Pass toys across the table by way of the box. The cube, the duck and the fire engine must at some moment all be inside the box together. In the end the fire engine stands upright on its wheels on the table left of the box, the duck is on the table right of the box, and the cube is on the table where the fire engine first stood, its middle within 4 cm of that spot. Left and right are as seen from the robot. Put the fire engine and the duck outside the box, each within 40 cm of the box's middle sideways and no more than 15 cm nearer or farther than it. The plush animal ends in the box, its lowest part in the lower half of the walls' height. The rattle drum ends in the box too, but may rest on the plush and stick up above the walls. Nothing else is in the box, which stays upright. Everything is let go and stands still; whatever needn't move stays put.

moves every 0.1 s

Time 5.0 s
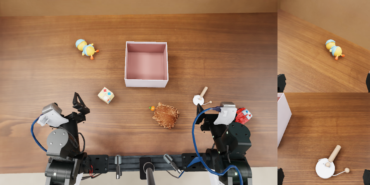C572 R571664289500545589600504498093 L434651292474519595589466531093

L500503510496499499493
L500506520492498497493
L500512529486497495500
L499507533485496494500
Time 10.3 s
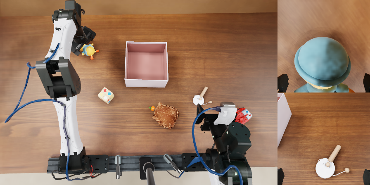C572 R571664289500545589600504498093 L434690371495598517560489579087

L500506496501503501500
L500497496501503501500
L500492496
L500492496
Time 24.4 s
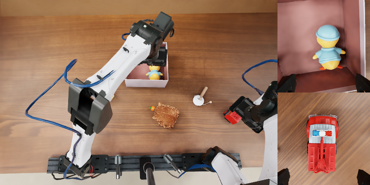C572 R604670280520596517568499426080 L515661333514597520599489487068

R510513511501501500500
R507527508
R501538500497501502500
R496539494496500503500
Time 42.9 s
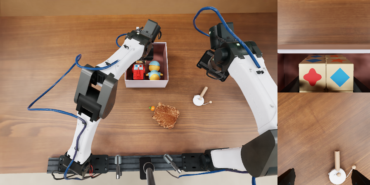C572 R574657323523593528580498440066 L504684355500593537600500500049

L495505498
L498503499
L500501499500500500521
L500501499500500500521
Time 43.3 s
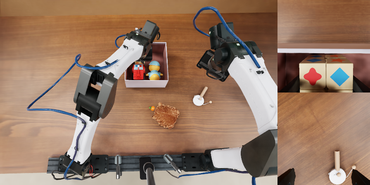C572 R574657323523593528580498440066 L503686355499593536600501501051

L500500499500500500518
hold
L502484504
L504470508
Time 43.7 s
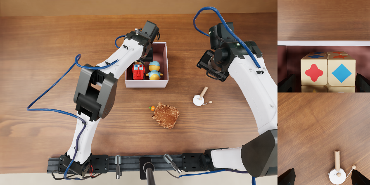C572 R574657323523593528580498440066 L502685353497594533600503501069

L507467512
R492501503500498500500 L508461514504500497500
R485501506500496500500 L504461507
R479502508500495500500 L504456506
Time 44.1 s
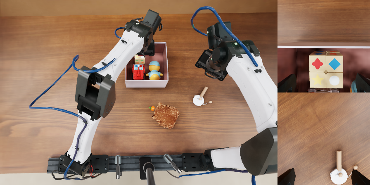C572 R572657324522593528581498442066 L503673355497594533600503501069

R483501506501496500500 L505464508503500498500
R479500508501495500500 L501465505503500498500
R474501510501494500500 L497465500
R474501510500494500500 L496469500
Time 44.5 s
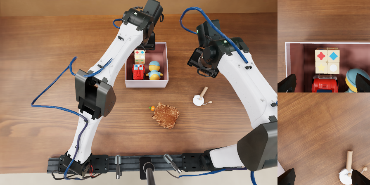C572 R566658327520593530585499447066 L502663354497594533600503501069

R471503511500493500500 L488473498502500498500
R468502513500493500500 L477480491500501498500
R462503514500491500500 L467482483
R460503514500491500500 L465472481501502497500
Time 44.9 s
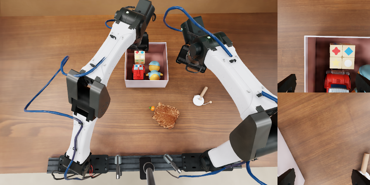C572 R553659333517593532590499457066 L493662352495595530600505503069

R461503514500491500500 L466469480502502496500
R461503514500490500500 L468474480502503496500
R461504513500490500500 L467482479501503496500
R460504512499489500500 L467485479500503496500
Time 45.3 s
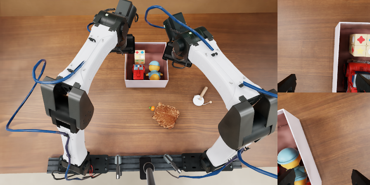C572 R542660338513593535594499465066 L482658347495595530600504504069

R460504512499489500500 L467485479500504496500
R460505512498488500500 L468484480501504496500
R460506510497488499500 L469485480501504496500
R459506510497488499500 L469486480501504497500
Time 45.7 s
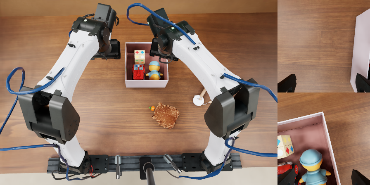C572 R527661345509592537597499477066 L466658339495596527600504504069

R459506510498487500500 L469487481501504497500
R461506509498488500500 L471487482501504497500
R473505504497491500500 L482487487502504496500
R477505502497492499500 L490487491503505496500
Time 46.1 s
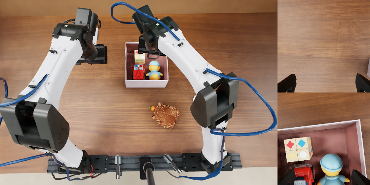C572 R516662349505592538599499488066 L456658334495597525600504504069

R480505502497493499500 L494488493503505496500
R484504501498494500500 L497489494502504497500
R486505498498495500500 L497488495503503497500
R488505498497495500500 L497489494503503497500
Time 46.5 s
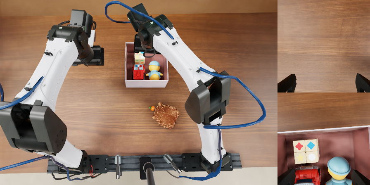C572 R512662352504592538600500492066 L453658333496597524600503503069

R486504499498495500500 L494488494503502497500
R486506498497495499500 L494488494503502497500
R490506496497496499500 L498488496503502497500
R490506496497496499500 L499488496503503496500
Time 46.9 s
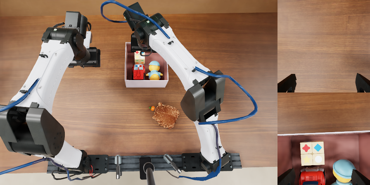C572 R508663353503592538600499495066 L450658331496597524600504503069

R491505497497496499500 L499489496503503496500
R490505497497496500500 L498489495503502497500
R489506497497496500500 L498490496503502497500
R489506497497496500500 L498491496503502497500
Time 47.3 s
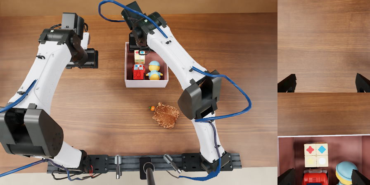C572 R506663354502592538600500497066 L448659330496597523600503503069

R491505496497496499500 L500490497504502497500
R494505494497497499500 L503489498504502497500
R496505494497497499500 L505487499504503497500
R497505494497498500500 L505487500504502497500
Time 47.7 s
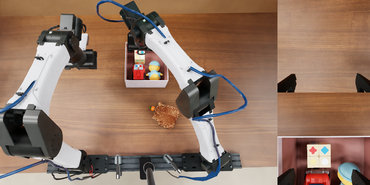C572 R505663354501592538600499498066 L447659330496597523600503502069

R497505494498498500500 L505488500504502497500
R497505494497498500500 L505488500504502497500
R498505494497498499500 L504490499503502497500
R499505495 L503494499
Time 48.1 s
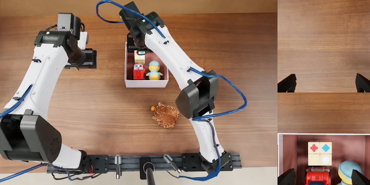C572 R505663353501593537600499500066 L448656330499596526600501501069

R499503498
R500502499
hold
hold
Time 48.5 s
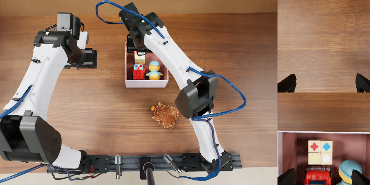C572 R504664353501593536600499501066 L448656330500596527600500500069

hold
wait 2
R500510501
R500521500501501500500
R501533498
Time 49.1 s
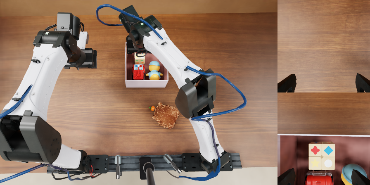C572 R504670353501593536600499501066 L448656330500596527600500500069

R503534495
R503528498
R503526500501502501500
R503523501
